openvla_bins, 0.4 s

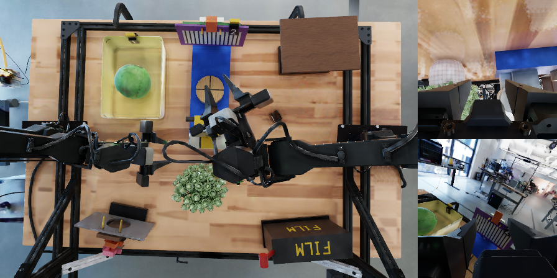R 19 -117 486, -36 -92 17, 84 -40 -37, 41. L -119 42 669, 83 4 56, 8 -100 -5, 46. Camera 737, -2 -3 -100

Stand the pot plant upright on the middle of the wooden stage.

130 135 131 123 123 115 133 128 147 129 123 139 126 147
